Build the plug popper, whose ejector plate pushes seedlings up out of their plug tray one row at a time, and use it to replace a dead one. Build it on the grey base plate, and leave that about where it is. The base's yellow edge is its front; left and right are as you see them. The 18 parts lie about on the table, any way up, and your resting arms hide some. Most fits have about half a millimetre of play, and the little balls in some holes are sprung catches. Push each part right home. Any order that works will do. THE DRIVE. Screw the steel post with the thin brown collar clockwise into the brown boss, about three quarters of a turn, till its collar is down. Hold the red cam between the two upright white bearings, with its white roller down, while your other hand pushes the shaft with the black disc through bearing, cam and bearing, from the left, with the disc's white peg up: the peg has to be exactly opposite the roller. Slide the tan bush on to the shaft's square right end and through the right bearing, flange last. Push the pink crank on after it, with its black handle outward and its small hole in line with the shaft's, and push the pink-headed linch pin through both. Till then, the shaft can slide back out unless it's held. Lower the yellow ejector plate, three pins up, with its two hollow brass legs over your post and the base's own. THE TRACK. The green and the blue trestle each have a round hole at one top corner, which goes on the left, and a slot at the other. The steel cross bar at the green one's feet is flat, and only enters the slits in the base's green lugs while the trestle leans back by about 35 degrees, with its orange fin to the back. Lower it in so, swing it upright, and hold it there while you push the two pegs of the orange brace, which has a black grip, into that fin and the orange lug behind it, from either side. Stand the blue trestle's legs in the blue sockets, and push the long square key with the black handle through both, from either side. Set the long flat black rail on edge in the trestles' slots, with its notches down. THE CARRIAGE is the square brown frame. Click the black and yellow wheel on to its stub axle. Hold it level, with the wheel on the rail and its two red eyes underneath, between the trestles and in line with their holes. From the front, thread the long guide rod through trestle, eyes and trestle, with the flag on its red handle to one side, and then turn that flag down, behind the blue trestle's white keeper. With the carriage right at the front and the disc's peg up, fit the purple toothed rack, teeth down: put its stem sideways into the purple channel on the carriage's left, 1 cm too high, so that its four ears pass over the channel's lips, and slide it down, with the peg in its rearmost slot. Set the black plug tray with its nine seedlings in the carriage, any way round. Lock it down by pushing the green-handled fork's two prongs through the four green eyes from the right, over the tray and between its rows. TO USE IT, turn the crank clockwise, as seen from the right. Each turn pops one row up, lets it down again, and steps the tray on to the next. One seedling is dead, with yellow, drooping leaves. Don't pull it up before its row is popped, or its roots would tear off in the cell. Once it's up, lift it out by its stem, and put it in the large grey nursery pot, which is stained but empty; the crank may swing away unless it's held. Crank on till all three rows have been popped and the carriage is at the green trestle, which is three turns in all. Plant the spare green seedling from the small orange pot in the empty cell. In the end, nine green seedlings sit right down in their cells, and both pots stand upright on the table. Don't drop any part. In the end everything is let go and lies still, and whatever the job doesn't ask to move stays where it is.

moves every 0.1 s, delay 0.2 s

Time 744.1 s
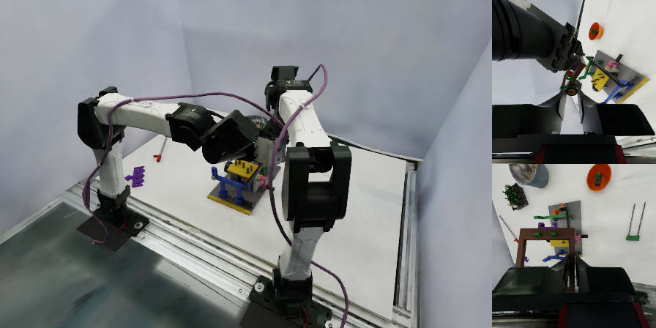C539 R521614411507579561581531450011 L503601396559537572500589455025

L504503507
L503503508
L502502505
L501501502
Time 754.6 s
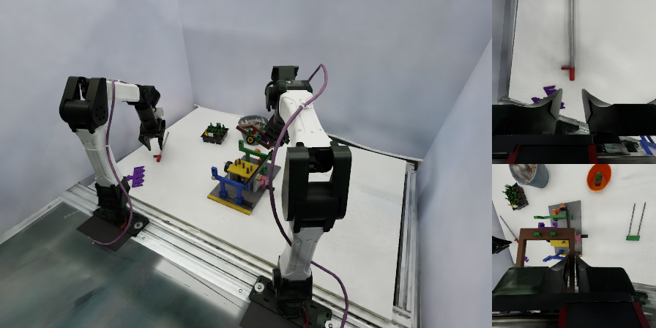C539 R521614411507579561581531450011 L404656468497596527600501507044

L499512495497501499500
L499512495496501499500
L499512495496501499500
L499512495497501499500
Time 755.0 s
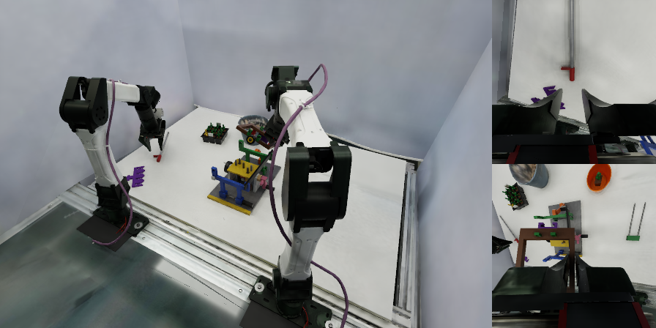C539 R521614411507579561581531450011 L404657468497596527600501507044

L499512495497501499500
L499512495496501499500
L499511495496501499500
L499511495496501499500
L499511495496501499500
L499511495496501499500
L499511495496501499500
L499511495496501499500
L499510495497501499500
L500508497
L500503499
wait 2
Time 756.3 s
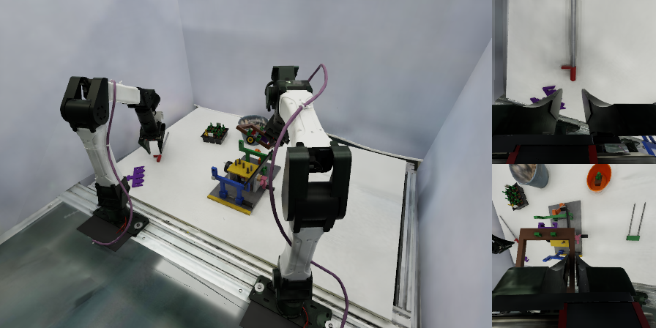C539 R521614411507579561581531450011 L403660466497597524600501507044

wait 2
L501508506502501499500
L502514510504501499500
L502514510503501499500
L502515508
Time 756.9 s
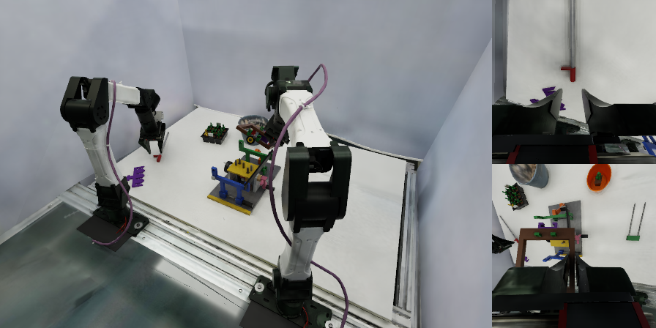C539 R521614411507579561581531450011 L403660467498597525600500506044

L501513507
L501512505
L500512503
L500510504
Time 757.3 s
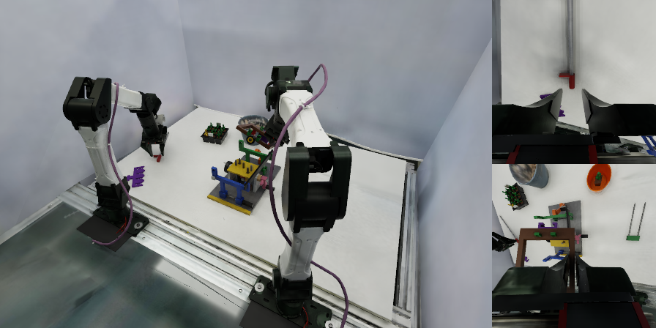C539 R521614411507579561581531450011 L404665468499597526600500506044

L500509504
L500508502500500500500
L500509500499500500500
L500509499
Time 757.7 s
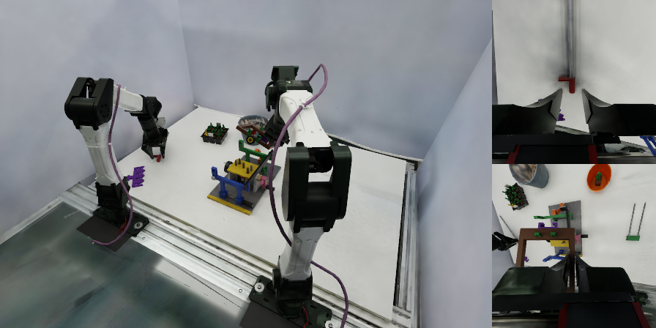C539 R521614411507579561581531450011 L404668469499597526600500506044

L500507499
L500504500
hold
hold
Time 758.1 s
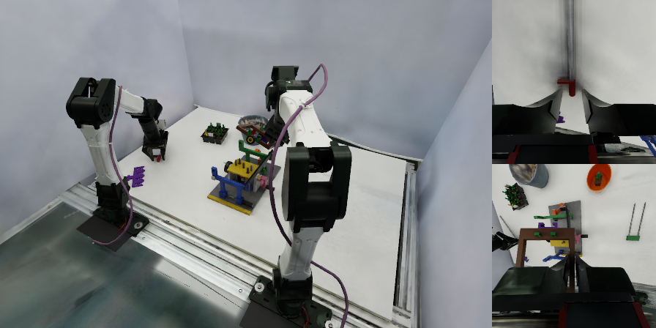C539 R521614411507579561581531450011 L404671468499597525600500506044

hold
hold
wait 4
L500500500499500500460
L500500500499500501460
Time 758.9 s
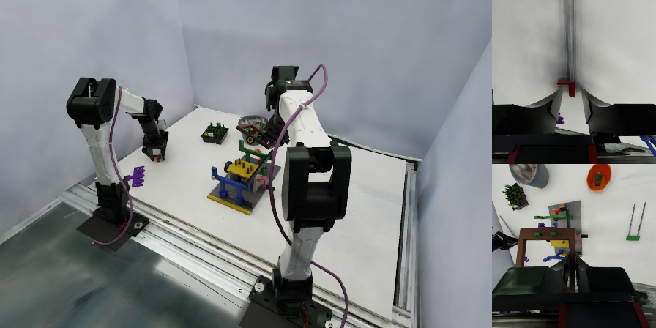C539 R521614411507579561581531450011 L404671468499597525600500506044

L500499500499500501468
L500499500500500501487
L500499500500500500487
L501499500500500500487
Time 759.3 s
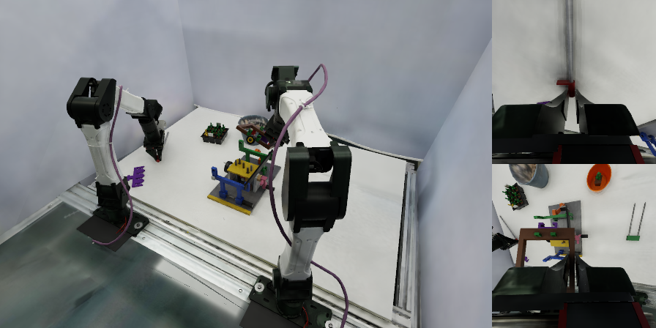C539 R521614411507579561581531450011 L404671468499597525600500505013

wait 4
L501485493498499501490
L502472486496497501490
L502465482495497501490
L507456478498496501490
L513450477501497500490
L515452478503497501490
L520454479504498501490
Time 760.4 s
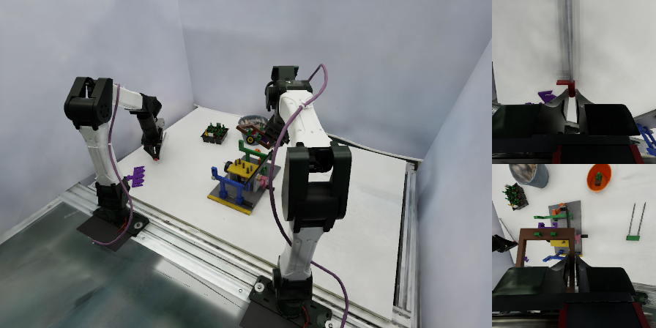C539 R521614411507579561581531450011 L404665464498598520600500507014

L523458479504498501490
L525462478504499501490
L529463478504499500490
L530464478504499499490
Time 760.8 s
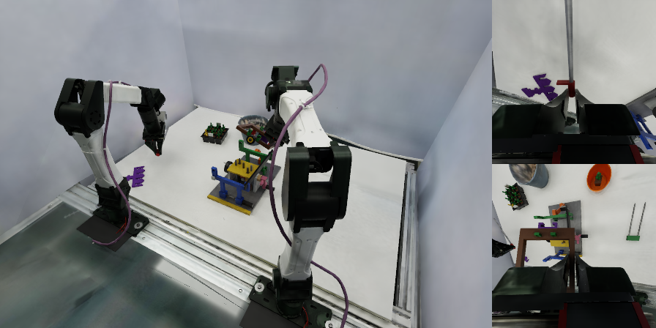C539 R521614411507579561581531450011 L411655457499598522600500506014

L530465478505499499490
L531467476505499498490
L531468475505499498490
L530469475504499498490
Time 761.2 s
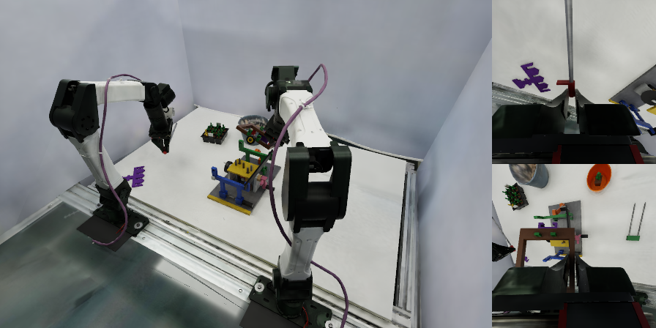C539 R521614411507579561581531450011 L421647451502597523600498501014

L530470474504500498490
L529471472504500497490
L527472471504500497490
L526472469504499496490
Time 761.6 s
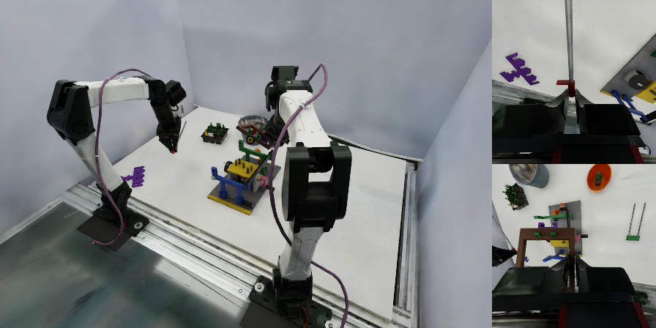C539 R521614411507579561581531450011 L432641443505597524600496497014

L525472469505499496490
L524473468504499496490
L523474466504500496490
L521475466504499496490
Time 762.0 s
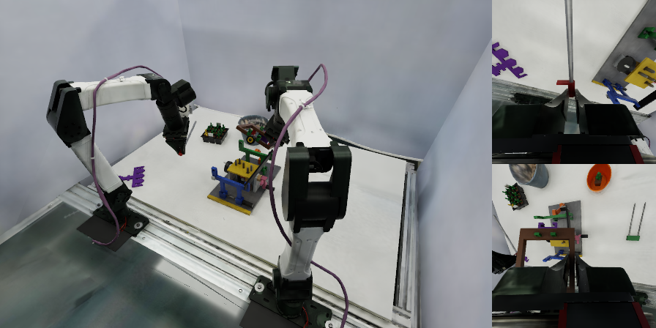C539 R521614411507579561581531450011 L442636432509597524599492491014

L519476465504499496490
L517476463503499496490
L515476463503499496490
L514477463503499495490
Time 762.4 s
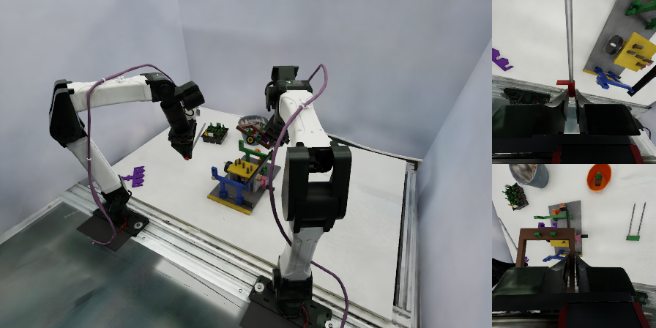C539 R521614411507579561581531450011 L451632421513596524598490486014

R498500501501498500490 L511479462503500496490
R496499502501495500490 L509481461502500496490
R494498502502492499490 L507481461502500496490
R489499506502487500490 L505483460502500496490
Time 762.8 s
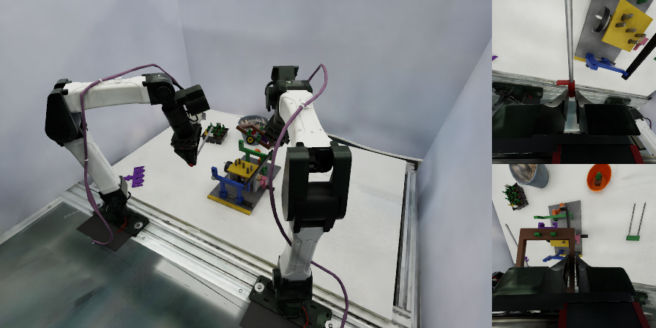C539 R521614411507579561581531451011 L457629407517596522597487480014

R485500509503483501490 L503484460502499496490
R482502511504480501490 L502486460502499497490
R482504513503478501490 L500487460502499497490
R483507514503478500490 L498488460502500497490
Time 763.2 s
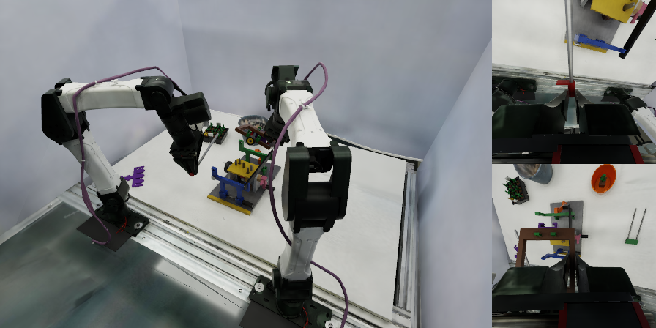C539 R520614412502578562586530458011 L460626393521596520596485475014

R484511513502478500490 L496491461502500498490
R485510513502479500490 L492495462502500499490
R485509512503479500490 L490498463502500500490
R486509512503479500490 L488500463503500500490
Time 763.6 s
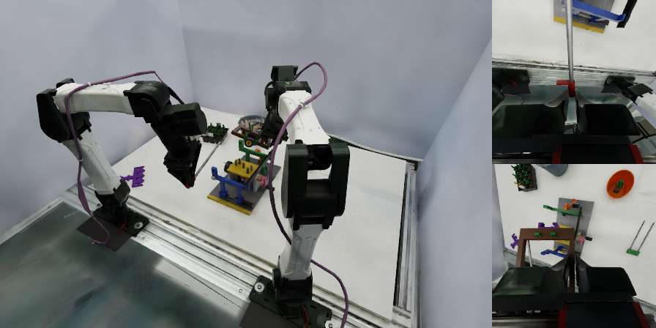C539 R516615414492577564592530476011 L459624378524596517594482469014

R486509512504479500490 L483505466504501502490
R486509512504479500490 L479510468505502503490
R486509511504479500490 L476514471506503504490
R485509511504479500490 L472523480508504506490
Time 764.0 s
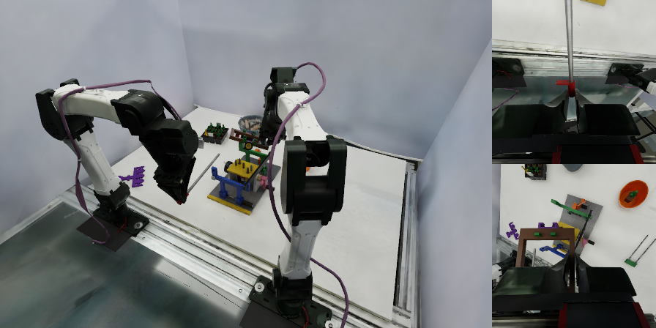C539 R513616417482575563595529493011 L456625363524596514591482464014

R485509511505478501490 L469529487510505507490
R486508511505479501490 L471529494510505507490
R485507512507477501490 L477525505510504505490
R482508512508475501490 L484522514509504504490
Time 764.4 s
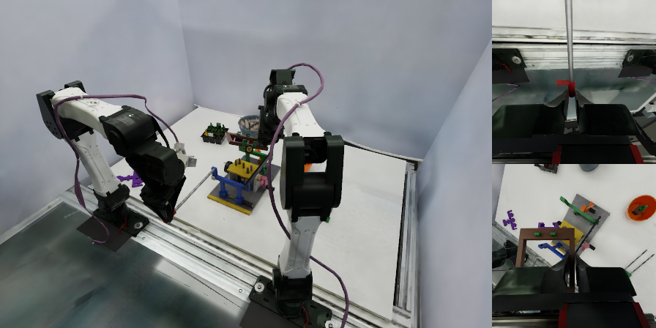C539 R510618419472574562596527511011 L447632354519597516589490455014

R481508513509473501490 L493515522508500502490
R480508513510472501490 L500506525506498500490
R480509513511471502490 L503499519504498499490
R480507513512471502490 L501499513503499500490
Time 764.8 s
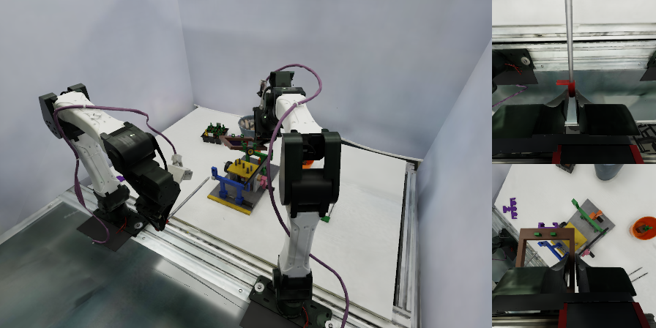C539 R506620422461570560592524532011 L442640355512597521588499452014

R480506512513471502490 L497499508
R481505511514471503490 L497498507
R481504511515472503490 L497499507
R481503511516472504490 L497498507
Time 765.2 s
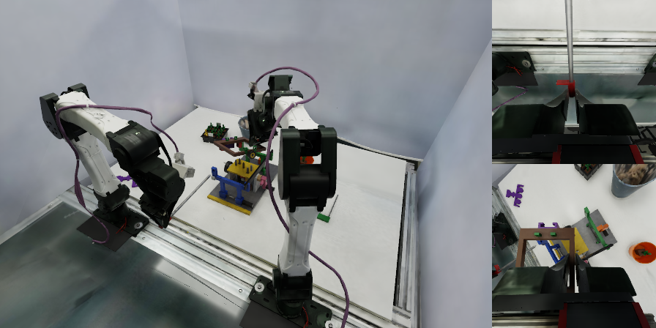C539 R502622425448565555582518555011 L443641357512597521589499454014

R481503510516473504490 L497499507
R481504509516473504490 L497498507
R483505509515475504490 L497498507
R484506509514477505490 L497498507
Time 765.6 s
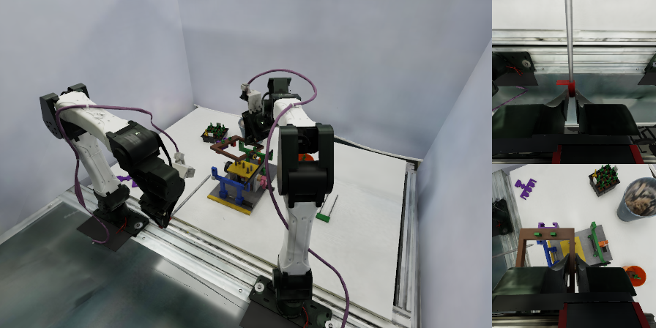C539 R497623428436558551567508574011 L443641357512597521589500454014

R487511507510481505490 L497498507
R490515504507485505490 L497498507
R493514501504490505490 L497498507
R495516497501493505490 L497499507
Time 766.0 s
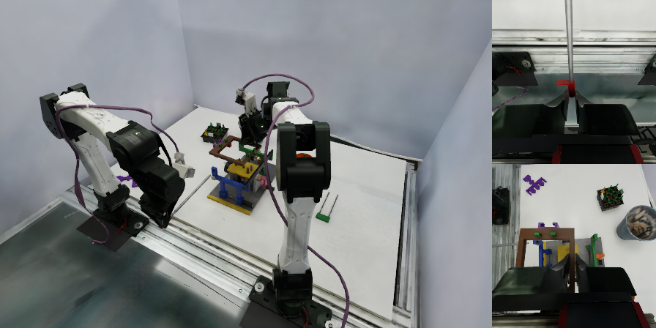C539 R494625432428552545552498585011 L443641357512597521589500454014

R496517494498494505490 L497499506
R497517493496495505490 L497499505
R497516493496496505490 L497499504
R497518492495496505490 L497499504
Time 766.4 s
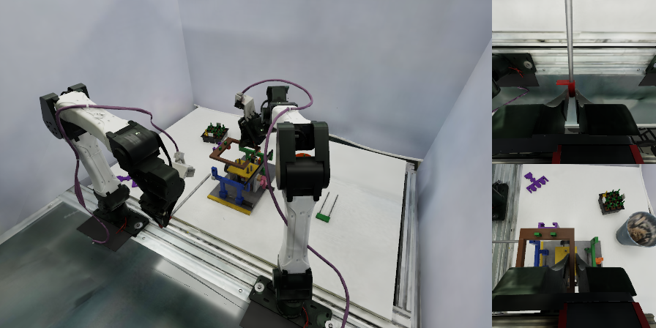C539 R493627432426551544548495587011 L443641358512597523588500453014

R498518492495497505490 L497499503
R498512494495497504490 L498499503
R499507496495498504490 L498499503
R498505496496498504490 L499499502
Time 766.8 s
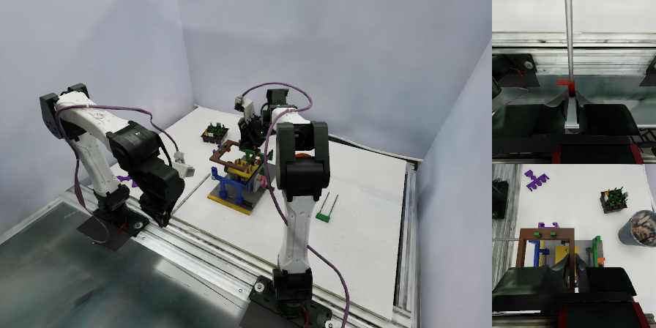C539 R493630432426551543548495588011 L443641358512597523588501453014

R498505496496498504490 L499499502
R498505496496498504490 L499499502
R498505496496498504490 L499499502
R499505496496498504490 L499499502
R498505496496498504490 L499499502
R498505496496498504490 L499499501
R498505496496498504490
R498505496496498504490
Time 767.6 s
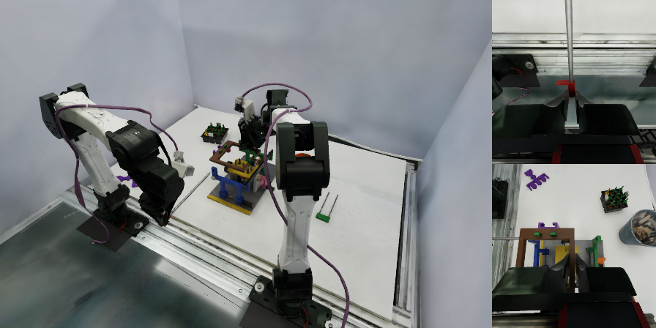C539 R493630432426551543548496588011 L443640359512596524588501453014

R499504496496498504490
R499504496496498504490
R499503497497499503490
R500501497497499503490
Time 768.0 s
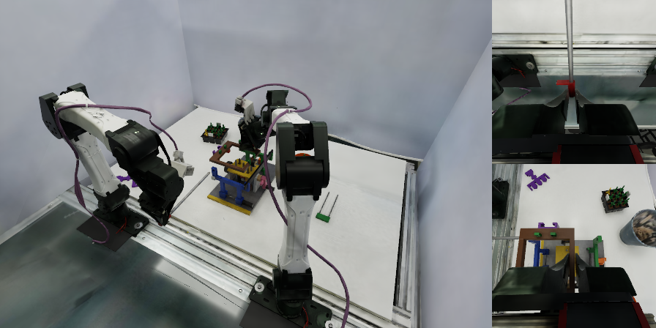C539 R493631432425551542547497588011 L442640359512596524588501453014

R500501497497499503490
R500501497497499503490
R500500497498499503490
R500500497498499502490
R500500497498499502490
R500500497498499502490
R500500497498499502490
R500500497498499502490
R500500497498499502490
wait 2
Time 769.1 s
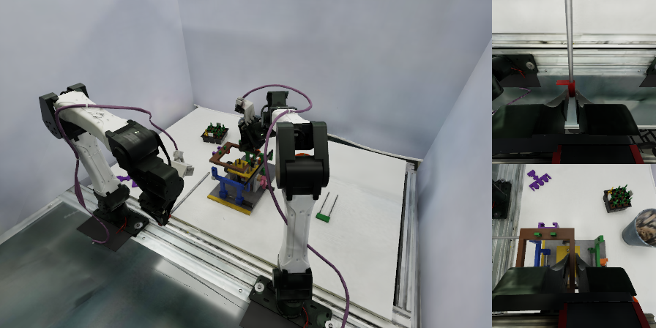C539 R492631431424551541547498588011 L442640359512596524588501453014

hold
hold
hold
hold
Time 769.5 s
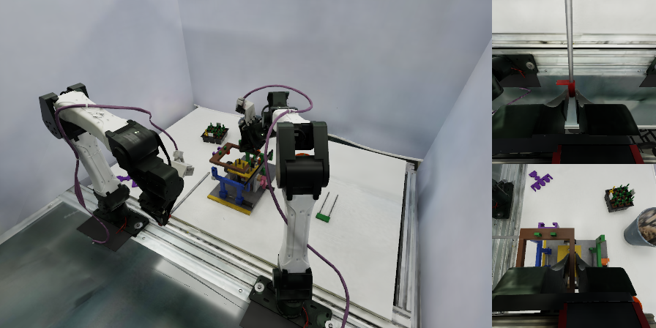C539 R493632430424550540546500589011 L442640359512596524588501453014

hold
R500501502
R501503503501501500490
R500506502
R501508502
R501511502
R501514500
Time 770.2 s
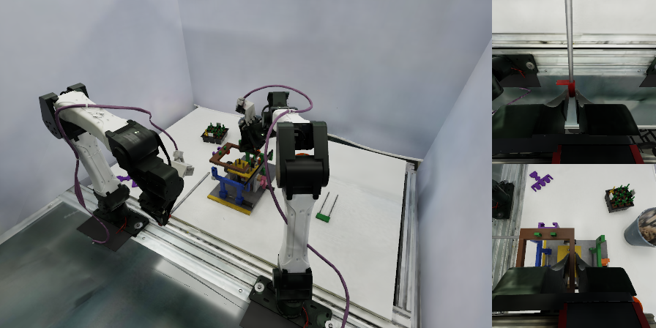C539 R492632431423550540546500589011 L442640359512596524588501453014

R501518498
R501519497498501501490
R501517497
R501513498
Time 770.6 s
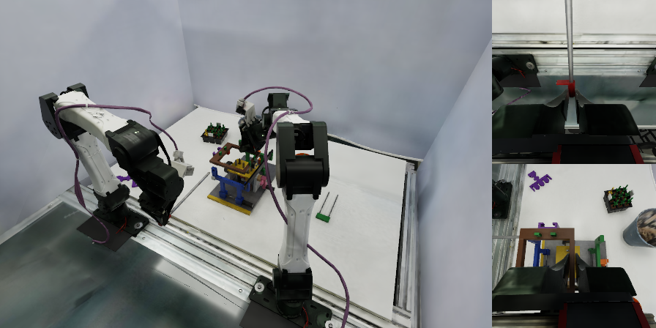C539 R493633431423550541546499589011 L442640359512596524588501453014

R500510498
R499509498
R499509497
R500509497
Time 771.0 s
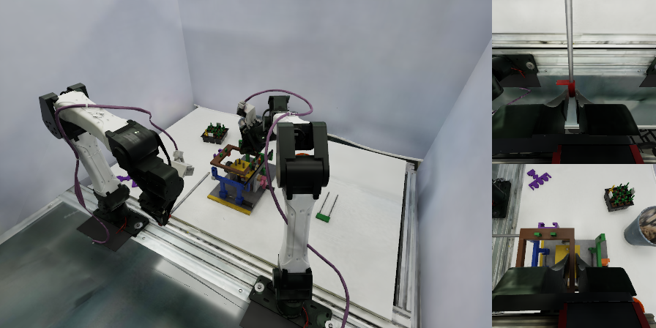C539 R493634431423549541547499588011 L442640359512596524588501453014

R500510497
R500510497
R500510497
R499510497
R500510497
R500508497
R500506498
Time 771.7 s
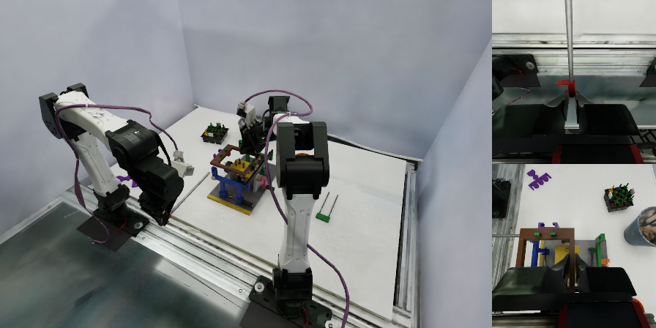C539 R493635431423549541547499588011 L442640359512596524588501453014

R499505498
R500505498
R500505498
R500506498
R500506498
R500506498
R500505498
R500506498
R500505498
R500503499
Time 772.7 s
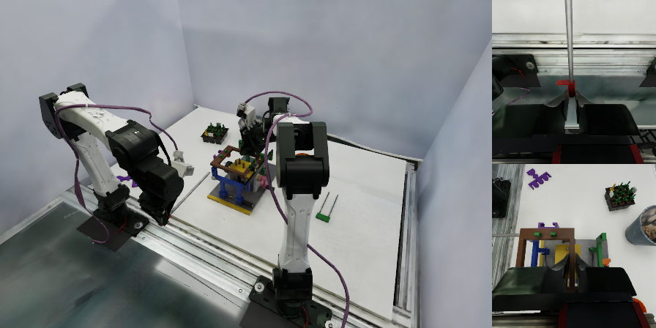C539 R493636431423549541547500588011 L442640359512596524588501453014

R500503499
R500503499
R500503499
R500503499
R500503499
R500503499
R500502499
hold
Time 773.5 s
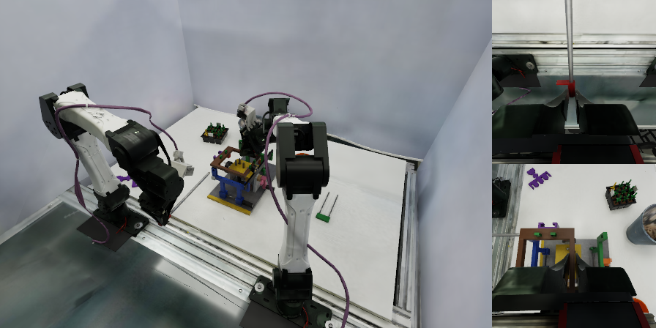C539 R493636431423549541547500588011 L442640359512596524588501453014

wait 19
L501500501499501499490
L502501502
L502501503499502499490
L503501505
L503502506
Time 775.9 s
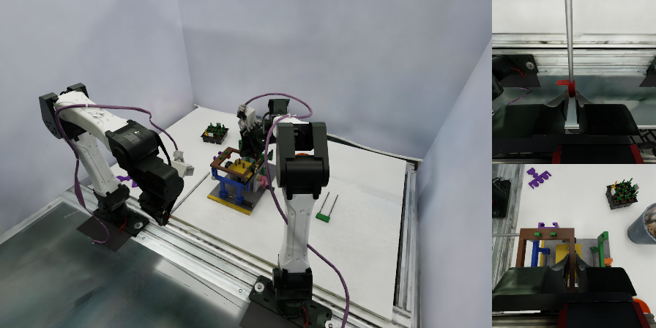C539 R493637431423549541547501588011 L443640359512596524588501453014

L502502507
L501501505
L500500504
L500500502
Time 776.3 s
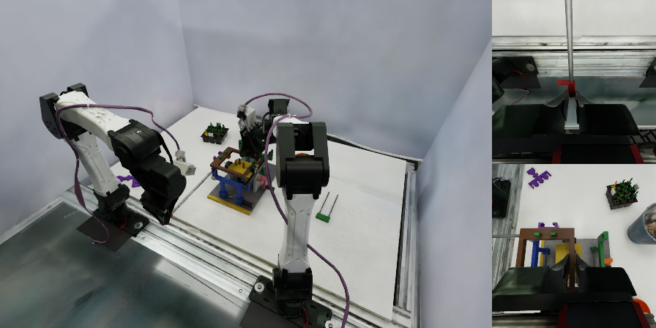C539 R493637431423549541547501588011 L443641360512596524588501453014

L500500502
L500500502
L500500502
L500500502
L500500502
hold
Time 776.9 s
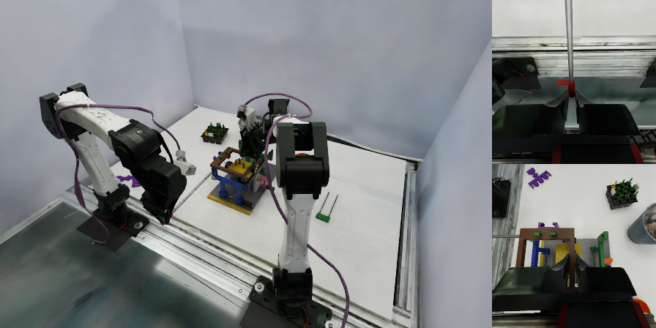C539 R493637431423549541547501588011 L443641360512596523588501452014

hold
hold
hold
L501500501
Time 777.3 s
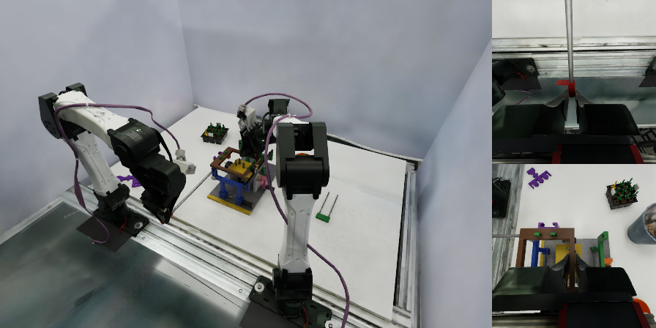C539 R493637431423549541547501588011 L443641361513596523588500452014

L502500503
L502500504
L503500504
L502500503
L502500503
L501500502
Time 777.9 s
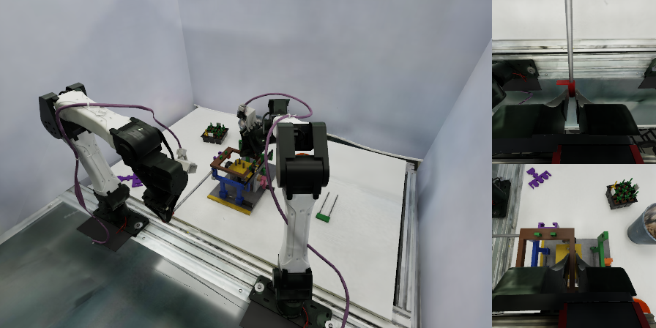C539 R493637431423549541547501588011 L444641362513596523588500452014

hold
hold
hold
hold
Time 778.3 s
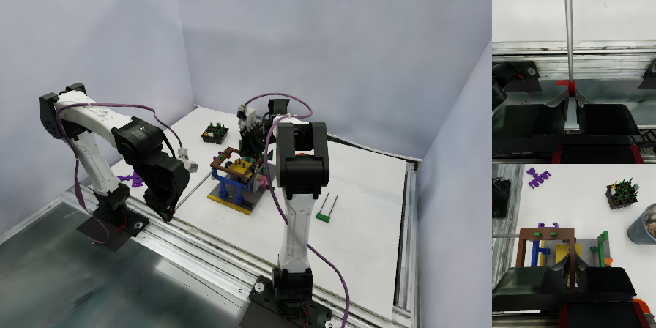C539 R493637431423549541547501588011 L445641363513596523588500452014

hold
L501500501
L501500502
L502500503
L502500503
L502500503
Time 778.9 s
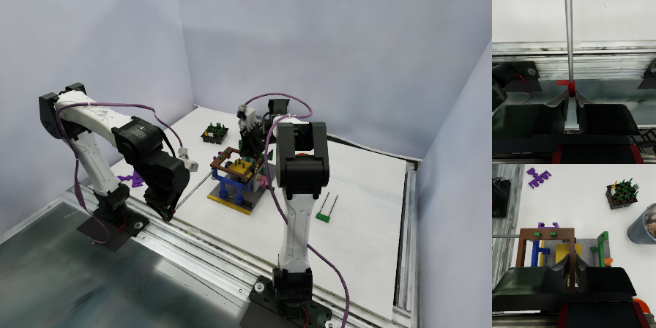C539 R493637431423549541547501588011 L445641363513596523588500452014

L502500503
L501500502
hold
hold
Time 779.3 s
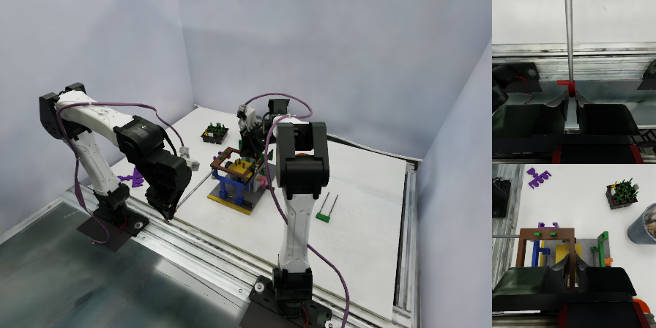C539 R493637431423549541547501588011 L445641364513597523588500452014

hold
hold
hold
R501499501
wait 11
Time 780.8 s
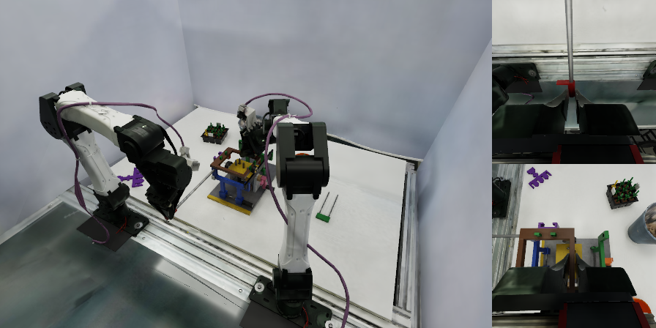C539 R493637430423550541547501588011 L445641365513597523588500452014

R500499502
R500499502
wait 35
L501500502
L502500504500501500490
L503500506
L503500506
L502500505
L502500505
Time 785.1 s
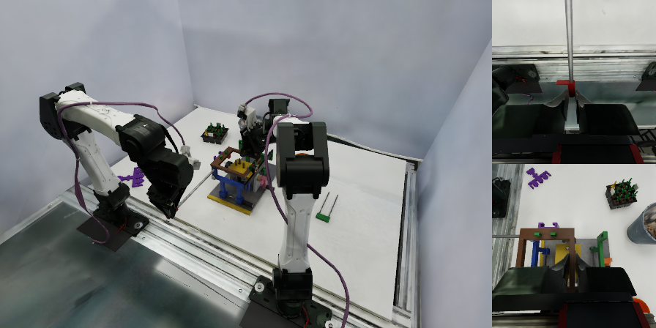C539 R493637431423549541547501588011 L446641366513597523588499452014

L502500504
L502500504
L502500504
L502500505500500500490
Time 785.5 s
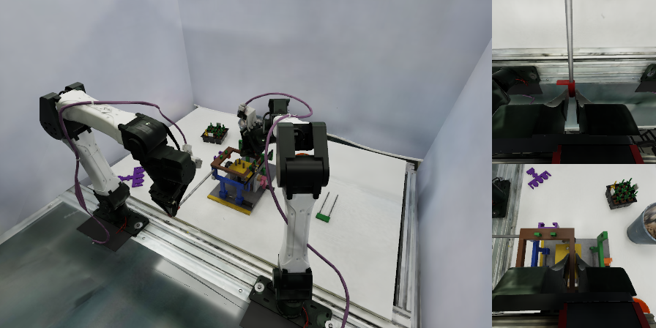C539 R493637431423549541547501588011 L447641367513597523588499452014

L501500504
L500500502
R499500498
R499500498
